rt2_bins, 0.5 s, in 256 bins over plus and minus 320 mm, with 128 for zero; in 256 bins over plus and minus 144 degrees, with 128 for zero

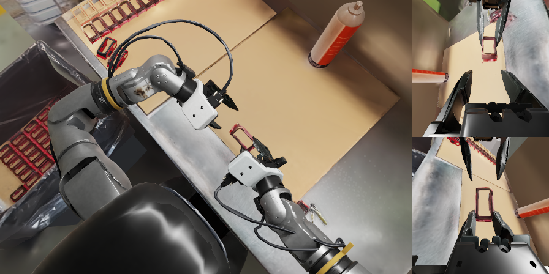R 256 47 102, 41 76 -50, 84 -11 53, 27. L 258 125 122, 35 -70 -62, -86 3 -51, 49. Camera 90 7 693, 18 19 -96, 73 -68 0

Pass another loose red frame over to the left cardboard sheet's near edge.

0 128 128 128 128 128 128 211 128 128 128 128 128 128 99
